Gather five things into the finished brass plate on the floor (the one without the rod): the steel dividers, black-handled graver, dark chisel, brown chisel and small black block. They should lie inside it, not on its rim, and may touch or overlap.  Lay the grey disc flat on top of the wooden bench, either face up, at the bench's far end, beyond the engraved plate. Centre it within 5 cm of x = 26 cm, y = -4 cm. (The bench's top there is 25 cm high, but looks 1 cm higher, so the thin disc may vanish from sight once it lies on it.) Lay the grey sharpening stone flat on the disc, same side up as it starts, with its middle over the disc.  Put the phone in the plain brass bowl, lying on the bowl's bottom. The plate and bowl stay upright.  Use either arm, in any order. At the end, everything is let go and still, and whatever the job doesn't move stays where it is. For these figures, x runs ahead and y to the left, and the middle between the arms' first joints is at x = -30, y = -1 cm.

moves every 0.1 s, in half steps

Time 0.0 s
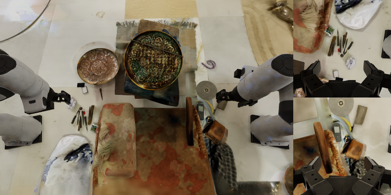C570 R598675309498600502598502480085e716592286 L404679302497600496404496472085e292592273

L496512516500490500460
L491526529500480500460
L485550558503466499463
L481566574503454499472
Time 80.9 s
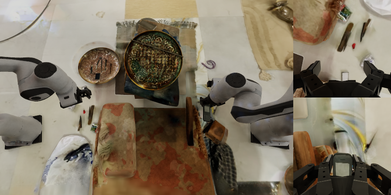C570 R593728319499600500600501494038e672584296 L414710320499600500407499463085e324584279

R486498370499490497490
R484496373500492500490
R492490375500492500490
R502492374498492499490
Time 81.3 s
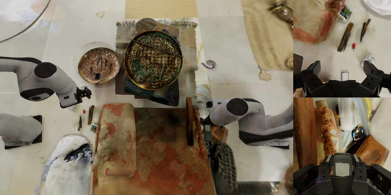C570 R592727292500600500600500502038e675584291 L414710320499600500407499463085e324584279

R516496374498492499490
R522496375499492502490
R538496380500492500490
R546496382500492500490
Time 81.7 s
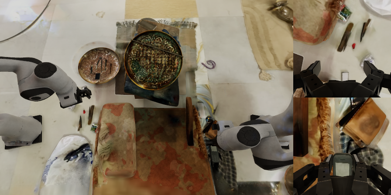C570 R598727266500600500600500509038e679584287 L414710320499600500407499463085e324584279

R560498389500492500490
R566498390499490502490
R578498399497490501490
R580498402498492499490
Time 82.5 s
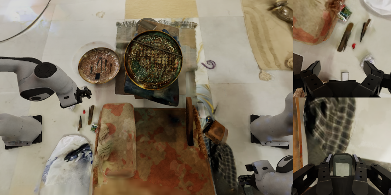C570 R634727226500600500597500523038e693585286 L414710320499600500407499463085e324584279

R612498445500492500490
R618498450500492500490
R623500462500492500490e549510527
R625502470498492499490e549512531
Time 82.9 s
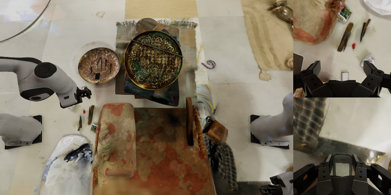C570 R659727217500600500596500530038e701586291 L414710320499600500407499463085e324584279

R627504487500490500490
R627506496498490499490
R626508511498492499490
R626510518498492499490
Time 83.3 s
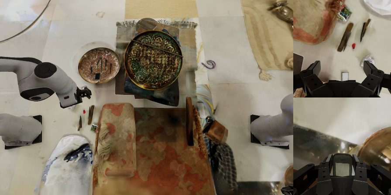C570 R686729217500600500593500537038e708589300 L414710320499600500407499463085e324584279

R623512533500492500490
R623512537500492500490
R608512540500492500490
R597512539498492499490
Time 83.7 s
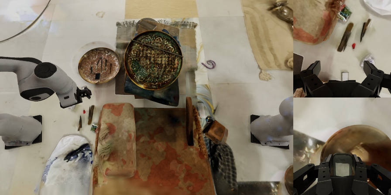C570 R710731225499600500590501543038e709591310 L414710320499600500407499463085e324584279

R569508528e509510530
R548506517498498499490e511510522
R520502504
R508500498
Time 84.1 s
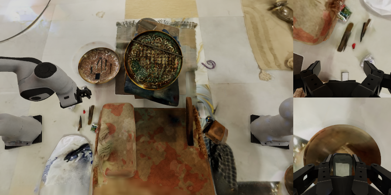C570 R718733229499600499590501544038e710592314 L414710320499600500407499463085e324584279

R502498496
R504498497
R505498498
R504498497
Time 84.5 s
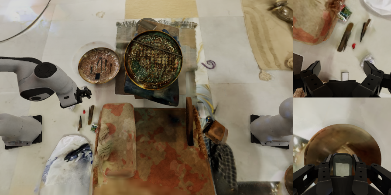C570 R718732229499600499590501544038e710592314 L414710320499600500407499463085e324584279

R503500499
hold
hold
hold
R497524501
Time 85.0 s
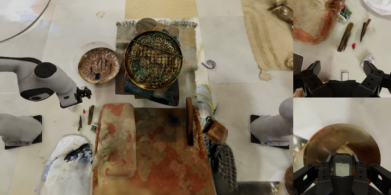C570 R718733229499600500590501544038e710591311 L414710320499600500407499463085e324584279

R496550503
R494562503
R494556499
R495542497
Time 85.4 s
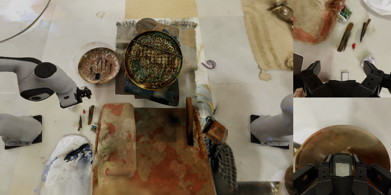C570 R717744229500600500590500544038e706588289 L414710320499600500407499463085e324584279

R500538500
R503524499e525512466
R506518501e536514488
R506512501500498500514
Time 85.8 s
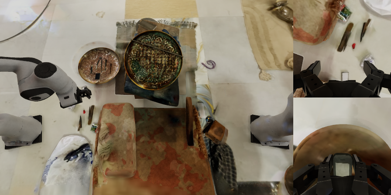C570 R717747229500600500590500544038e707589281 L414710320499600500407499463085e324584279

R502506501500498500513
R500502500501500498513
R500502500500500500508
hold
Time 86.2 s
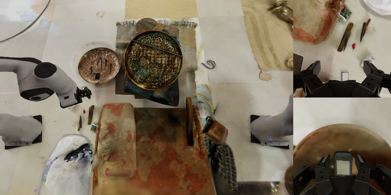C570 R717748229500600500589500545051e708589281 L414710320499600500407499463085e324584279

hold
hold
hold
hold
R498476499
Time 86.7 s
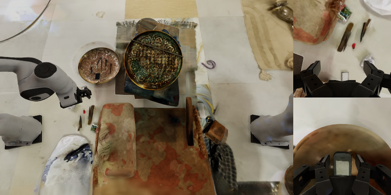C570 R717748229499600499589501545051e709589283 L414710320499600500407499463085e324584279

R497450501
R495402513501500498534e507510722
R489360521502500496534e523552822
R496318512497500494531e514588874
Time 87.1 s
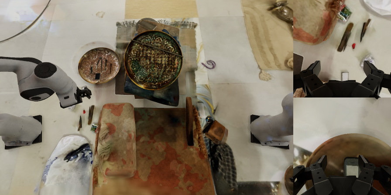C570 R709743230491600502590507544067e711591298 L414710320499600500407499463085e324584279

R520284513495498484522e474618879
R540296519495496477513e444616818
R544328528495494475505e435606742
R534392530499492481500e446572641
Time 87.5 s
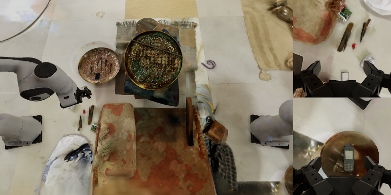C570 R712714232499600499590502544085e711605340 L414710320499600500407499463085e324584279

R508468518501496494500
R488516496
R499504490
R507496499
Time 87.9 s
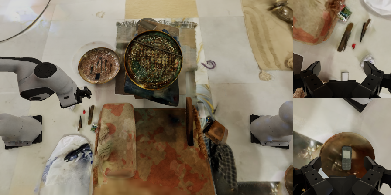C570 R711713232499600500589501545085e709608344 L414710320499600500407499463085e324584279

R506500506
hold
hold
hold
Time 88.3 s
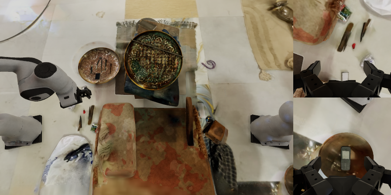C570 R712713233500600500589501545085e708608345 L414710320499600500407499463085e324584279

hold
hold
hold
hold
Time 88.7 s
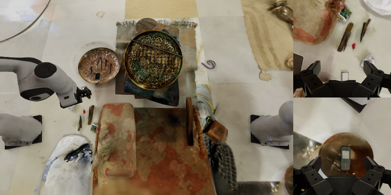C570 R712713233500600500589500545085e708608345 L414710320499600500407499463085e324584279

hold
hold
hold
hold
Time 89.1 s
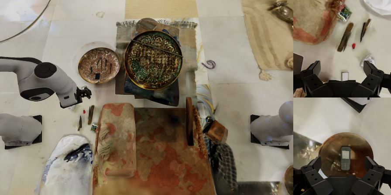C570 R712713233500600500589500545085e708608345 L414710320499600500407499463085e324584279

hold
hold
hold
